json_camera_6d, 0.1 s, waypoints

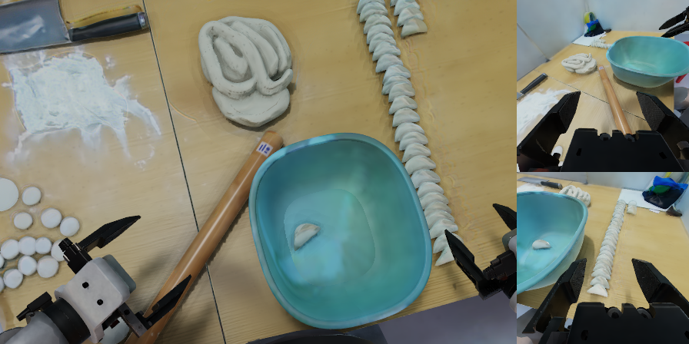R 260 63 632, -37 -64 68, 89 -46 6, 63. L -109 88 579, 64 -50 58, 66 75 -8, 82. Camera 723, 0 -25 -97
{"right": {"position": [0.260, 0.063, 0.632], "rotation": [-0.272, -0.621, -0.735, 0.888, -0.457, 0.058], "gripper": 0.063}, "left": {"position": [-0.109, 0.088, 0.579], "rotation": [0.396, -0.434, -0.809, 0.660, 0.747, -0.079], "gripper": 0.082}}

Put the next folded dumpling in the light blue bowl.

{"right": {"position": [0.262, 0.094, 0.662], "rotation": [-0.221, -0.704, -0.675, 0.934, -0.351, 0.061], "gripper": 0.064}, "left": {"position": [-0.109, 0.088, 0.579], "rotation": [0.398, -0.429, -0.811, 0.653, 0.753, -0.078], "gripper": 0.082}}
